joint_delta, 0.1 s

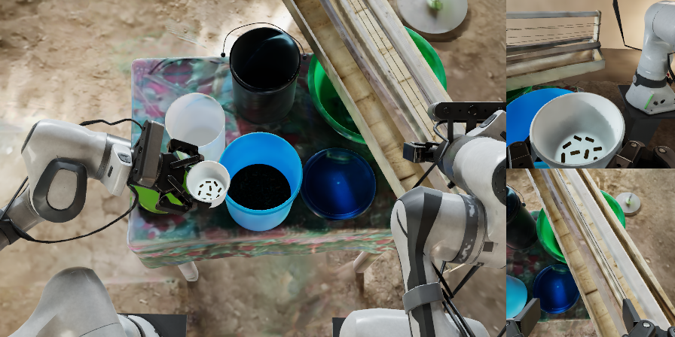R joints -4 -64 -7 -161 -2 125 -10, 346 -332 392, 48 1 -88, 2 -100 -1, 88. L joints -63 -82 81 -166 17 130 70, 296 87 289, -12 -90 -42, -99 9 7, 77. Camera -75 -2 1471, 33 1 -94, 2 -100 0

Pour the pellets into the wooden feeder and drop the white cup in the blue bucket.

L278547514564451626399460
